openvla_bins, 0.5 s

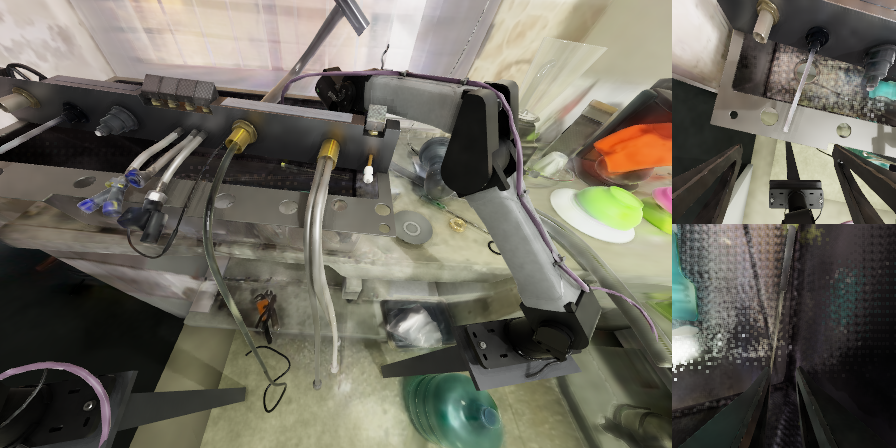R -10 -196 631, -23 26 94, 5 -96 27, 25. L -499 -109 230, -11 18 98, 99 -8 12, 90. Camera 463, 6 -60 -80

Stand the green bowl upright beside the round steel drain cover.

128 128 128 128 127 128 73 128 128 128 128 128 128 255
